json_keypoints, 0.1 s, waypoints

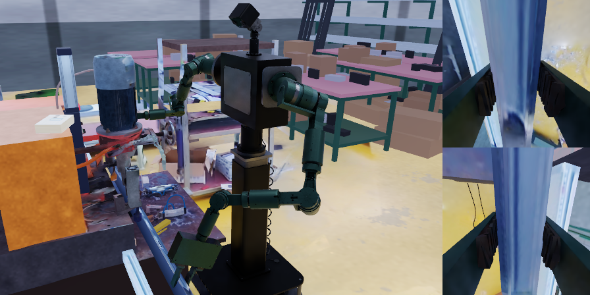R 511 -597 59, 46 11 -88, 89 -1 46, 36. L 525 480 62, 46 -1 -89, -89 2 -46, 36. Base. Camera 864 1463 904, -42 -84 -34, -90 45 0
{"right": {"points": [456.5, -610.4, 164.6, 486.3, -596.4, 45.9, 535.9, -597.0, 71.4]}, "left": {"points": [469.7, 482.0, 168.8, 499.7, 480.7, 49.3, 549.3, 479.8, 74.8]}, "base": [0.0, 0.0, 0.000]}

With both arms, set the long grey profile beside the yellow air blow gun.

{"right": {"points": [463.2, -611.0, 149.1, 507.4, -597.1, 38.0, 525.3, -597.2, 46.9]}, "left": {"points": [476.4, 481.0, 153.8, 521.9, 479.9, 42.3, 539.8, 479.6, 51.4]}, "base": [0.0, 0.0, -0.001]}
